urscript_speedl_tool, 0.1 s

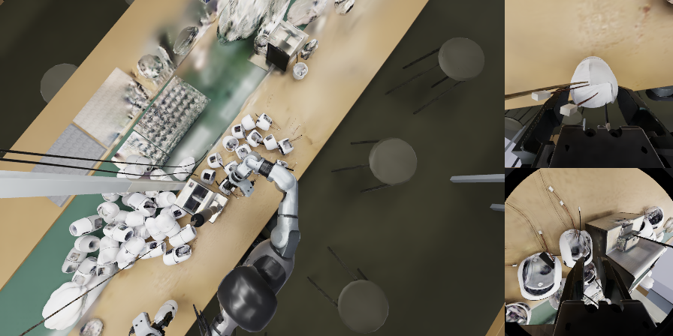R -100 895 -6, -40 83 -38, -55 -55 -63, 18. L -351 859 -535, -3 100 2, 76 2 65, 67. Camera 997, 0 100 8, 100 0 0

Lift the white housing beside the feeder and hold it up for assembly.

speedl(in_tool([-0.002, 0.003, -0.002, 0.00, 0.00, 0.00]), a=5) # right
rq_move(203) # right
speedl(in_tool([0.006, 0.004, 0.065, -0.01, -0.01, 0.04]), a=5) # left
rq_move(172) # left
